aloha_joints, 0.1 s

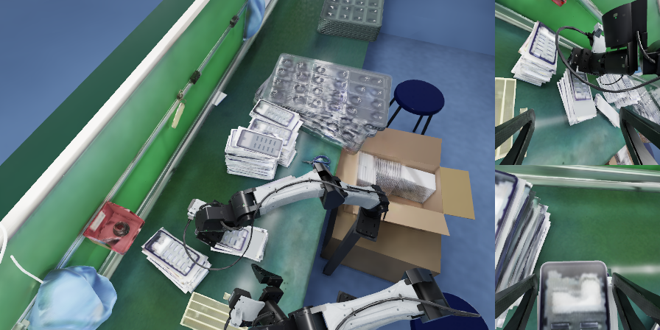R joints 39 144 138 -55 24 29, 506 107 121, 60 -4 -80, 3 -100 7, 86. L joints 36 66 47 -30 60 2, 302 250 225, 78 -50 -38, -18 -76 62, 97. Camera 221 440 1075, 22 -52 -83, -92 -39 0
[0.630, 1.147, 0.816, -0.517, 1.040, 0.032, 0.99, 0.674, 2.505, 2.408, -0.962, 0.422, 0.510, 0.88]

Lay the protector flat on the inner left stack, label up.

[0.630, 1.147, 0.816, -0.517, 1.040, 0.032, 1.00, 0.674, 2.495, 2.391, -0.949, 0.414, 0.512, 0.92]
